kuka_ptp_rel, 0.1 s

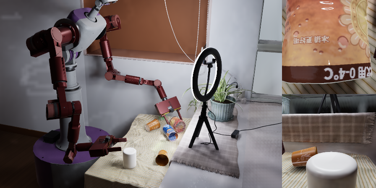R joints -28 65 130 58 -60 -119 -20, 399 -331 132, 97 10 21, 11 -99 0, 92. L joints 36 94 78 70 -25 -55 -106, 557 218 52, 54 -34 -77, -72 -66 -22, 92. Camera 1000 -1676 957, -32 88 -34, 94 34 0

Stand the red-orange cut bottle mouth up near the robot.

L: PTP_REL {A1 -0.47, A2 -0.02, A3 -0.02, A4 -1.23, A5 -0.11, A6 0.67, A7 0.27}
L: GRIP(91.1)
